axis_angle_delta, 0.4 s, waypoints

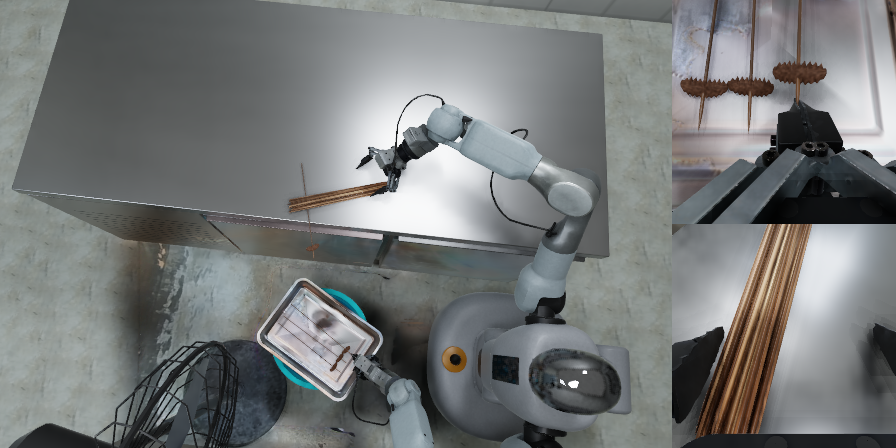R 536 -479 805, 66 40 -64, 52 -85 0, 92. L 502 26 359, 56 -32 -76, -49 -87 0, 0. Camera 560 -28 2072, 3 -24 -97, -99 -12 0

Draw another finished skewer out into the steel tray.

right position: 0.0 0.0 0.0; rotation: -0.87 0.47 -0.14 0.1
left position: 0.0 0.1 -0.7; rotation: 0.46 -0.22 0.86 0.3; gripper: 3.0
